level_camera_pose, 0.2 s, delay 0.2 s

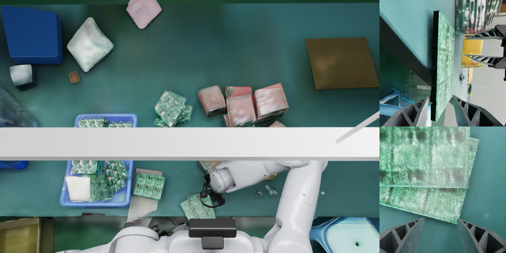R 75 1268 167, -20 97 -11, -46 0 89, 30. L -36 1286 32, 78 29 56, 24 -96 17, 23. Camera 1311, -1 93 36, 100 1 0
R519817292480597489454500589030 L491821258578529556524404517023

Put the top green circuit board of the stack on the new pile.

L492824259578529556524404517024
